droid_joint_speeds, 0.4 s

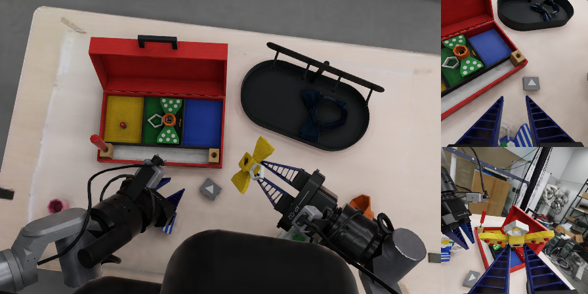R joints 5 -32 26 -88 -140 47 119, 291 -42 219, 45 89 1, 83 -42 37, 22. L joints 0 52 -54 -111 -10 23 34, 253 122 82, 54 -47 -70, -51 -84 18, 37. Camera 137 10 1222, 18 2 -98, 14 -99 0

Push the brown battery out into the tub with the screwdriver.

[0.00, 0.00, 0.00, 0.00, 0.00, 0.00, 0.00, 1.00, 0.65, -0.16, 0.71, 0.21, -0.44, -0.75, -0.09, 0.66]
